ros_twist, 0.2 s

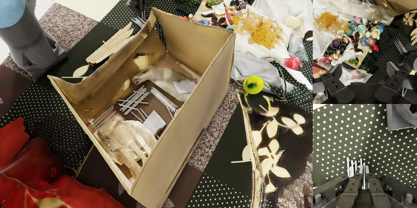R 138 126 25, 0 1 -100, 14 99 1, 3. L 330 254 330, 2 -2 -100, -66 -75 0, 85. Camera 638 -353 615, -30 34 -89, 75 66 0

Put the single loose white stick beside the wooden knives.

right_twist: {linear: {x: 0.000, y: 0.000, z: 0.000}, angular: {x: 0.00, y: 0.00, z: 0.00}}
right_gripper: {position: 0.002}
left_twist: {linear: {x: 0.000, y: 0.000, z: 0.000}, angular: {x: 0.00, y: 0.00, z: 0.00}}
left_gripper: {position: 0.085}
